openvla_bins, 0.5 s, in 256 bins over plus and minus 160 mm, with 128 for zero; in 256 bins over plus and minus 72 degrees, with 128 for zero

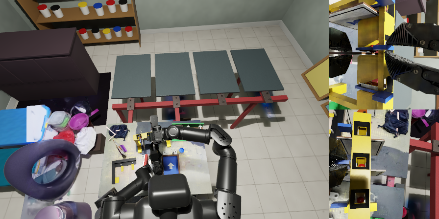R -96 206 1151, -24 25 94, 96 -10 27, 10. L -84 256 1221, -16 -58 79, 98 -18 7, 4. Camera 1351, -2 -48 -88

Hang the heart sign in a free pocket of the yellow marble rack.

128 128 128 128 128 128 0 128 125 123 128 128 128 0
